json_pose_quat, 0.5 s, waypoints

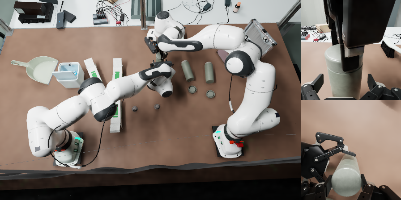R 556 -104 164, 0 0 -100, 90 44 0, 61. L 560 -105 104, 95 6 -32, 6 -100 0, 90. Camera -217 7 1226, 38 -2 -93, -5 -100 1
{"right": {"position": [0.556, -0.104, 0.164], "rotation": [0.001, -0.528, -0.849, -0.001], "gripper": 0.061}, "left": {"position": [0.560, -0.105, 0.104], "rotation": [0.019, -0.812, -0.024, -0.583], "gripper": 0.090}}

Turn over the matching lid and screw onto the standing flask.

{"right": {"rotation": [0.000, -0.527, -0.850, -0.001], "gripper": 0.020}, "left": {"position": [0.560, -0.106, 0.104], "gripper": 0.050}}
